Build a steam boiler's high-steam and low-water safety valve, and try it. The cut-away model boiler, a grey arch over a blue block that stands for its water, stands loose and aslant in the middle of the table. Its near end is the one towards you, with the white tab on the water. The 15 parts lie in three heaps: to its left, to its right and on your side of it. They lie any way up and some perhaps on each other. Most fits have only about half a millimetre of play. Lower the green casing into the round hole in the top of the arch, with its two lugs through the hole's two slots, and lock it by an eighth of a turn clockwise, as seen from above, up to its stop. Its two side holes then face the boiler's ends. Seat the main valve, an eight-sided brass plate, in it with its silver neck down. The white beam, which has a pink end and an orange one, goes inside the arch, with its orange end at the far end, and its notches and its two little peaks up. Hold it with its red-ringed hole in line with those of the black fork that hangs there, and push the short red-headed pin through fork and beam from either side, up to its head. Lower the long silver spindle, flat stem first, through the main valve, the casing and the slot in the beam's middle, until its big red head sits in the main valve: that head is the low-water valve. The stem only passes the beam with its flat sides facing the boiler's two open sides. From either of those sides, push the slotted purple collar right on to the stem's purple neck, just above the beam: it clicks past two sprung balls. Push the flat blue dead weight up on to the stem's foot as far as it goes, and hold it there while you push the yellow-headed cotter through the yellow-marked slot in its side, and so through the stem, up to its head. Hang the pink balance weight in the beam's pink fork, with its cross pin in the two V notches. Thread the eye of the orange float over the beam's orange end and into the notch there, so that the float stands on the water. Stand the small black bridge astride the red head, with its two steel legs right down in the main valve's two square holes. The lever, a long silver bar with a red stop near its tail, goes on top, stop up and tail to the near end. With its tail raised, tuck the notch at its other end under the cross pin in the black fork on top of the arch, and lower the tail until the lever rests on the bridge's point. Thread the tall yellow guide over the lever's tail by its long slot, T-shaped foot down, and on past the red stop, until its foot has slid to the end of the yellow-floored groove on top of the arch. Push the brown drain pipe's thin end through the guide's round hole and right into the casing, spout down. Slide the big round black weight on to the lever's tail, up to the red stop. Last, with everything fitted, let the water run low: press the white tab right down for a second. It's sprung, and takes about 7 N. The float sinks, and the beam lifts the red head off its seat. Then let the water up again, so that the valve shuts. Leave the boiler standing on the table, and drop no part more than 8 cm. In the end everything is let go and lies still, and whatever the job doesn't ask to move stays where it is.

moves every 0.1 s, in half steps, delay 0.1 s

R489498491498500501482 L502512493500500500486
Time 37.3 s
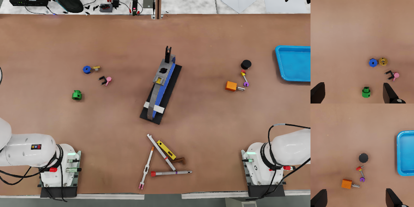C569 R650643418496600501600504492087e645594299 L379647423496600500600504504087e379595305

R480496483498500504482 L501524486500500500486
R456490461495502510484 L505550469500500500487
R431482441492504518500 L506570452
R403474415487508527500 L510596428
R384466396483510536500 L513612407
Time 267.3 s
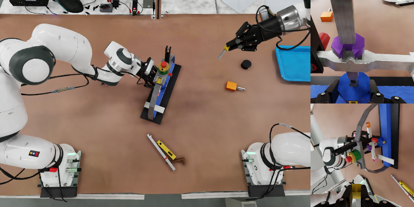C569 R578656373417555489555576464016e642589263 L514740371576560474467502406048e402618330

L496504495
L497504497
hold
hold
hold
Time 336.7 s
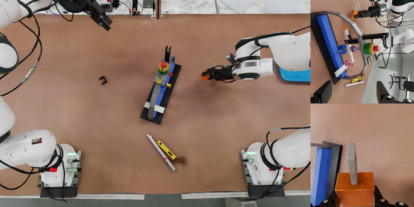C569 R575742386433570525573569500049e632599309 L452668407571549449534413464070e374614330

R397492536577426482490
R392492537577428482490
R389492537578428483490
R386492540576430484490
R385492541575434483490
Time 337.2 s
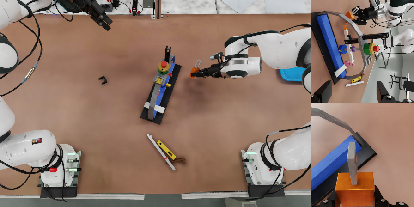C569 R558741390430566526564544563049e626603313 L452668407571549449534413464070e374614330

R388492541568442487490
R391492542560448487490
R401494541547462491490
R407496543536472493490
R426496537523484496490
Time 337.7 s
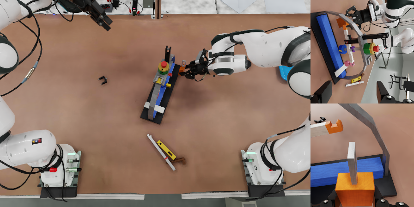C569 R541740394426563525539509592049e620607317 L452668407571549449534413464070e374614330

R441498532514492498490
R460498527510496499490
R474496522506498500490
R482494518
R485494516
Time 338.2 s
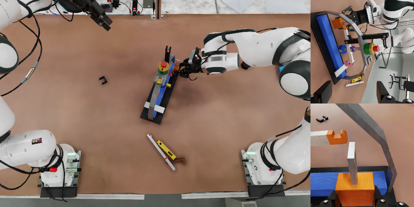C569 R534741397426562525534503594049e616610319 L452668407571549449534413464070e374614330

R485492513
R484492512
R485494510
R490498506
R495502504
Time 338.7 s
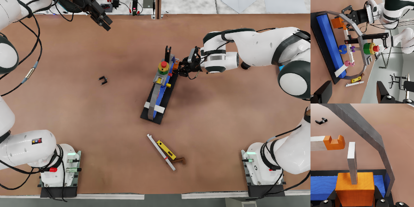C569 R532740398425562525534502594049e616611319 L452668407571549449534413464070e374614330

hold
hold
hold
hold
hold
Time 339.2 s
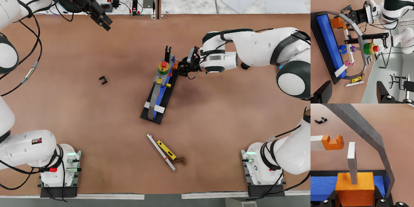C569 R532740399425562525533502594049e615611320 L452668407571549449534413464070e374614330

hold
R493496501
R484494503
R477494504
R474494504
R471498504
R471500504
R471500506
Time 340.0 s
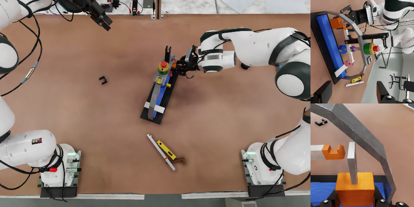C569 R529739399425561526533500595049e614612320 L452668407571549449534413464070e374614330

R471500506
R476500500
R482502492
R488502489
R492502491
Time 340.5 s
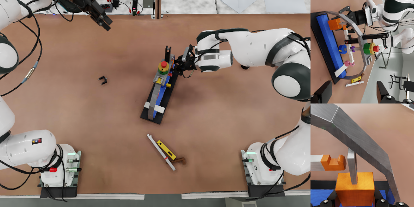C569 R525739400425561526532499595049e612613320 L452668407571549449534413464070e374614330

R495500494
R496500495
R497500497
hold
hold
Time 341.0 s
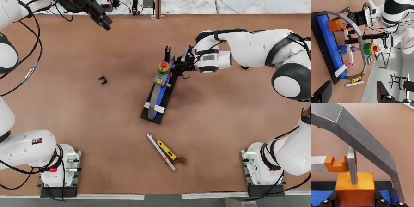C569 R524739399426562526533501594049e612613320 L452668407571549449534413464070e374614330

hold
hold
hold
R499500498503500500490
R496502493
R495502491
